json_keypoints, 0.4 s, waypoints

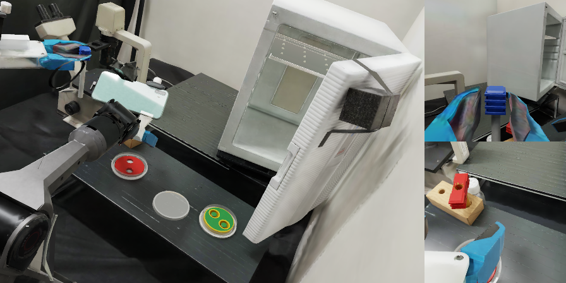R 381 -174 232, 75 23 -61, 29 -96 0, 96. L 382 2 390, 79 -60 11, -60 -80 0, 24. Camera -268 -525 775, 81 18 -56, 39 -87 29
{"right": {"points": [290.2, -201.4, 306.1, 363.9, -118.2, 232.4, 397.6, -229.1, 232.2]}, "left": {"points": [287.2, 73.8, 376.9, 369.3, -15.5, 389.6, 395.7, 19.5, 389.7]}}

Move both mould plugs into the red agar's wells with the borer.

{"right": {"points": [301.1, -189.5, 303.1, 378.0, -108.5, 235.9, 411.5, -204.5, 235.5]}, "left": {"points": [286.9, 73.7, 377.1, 370.6, -13.6, 389.8, 394.0, 17.5, 389.9]}}
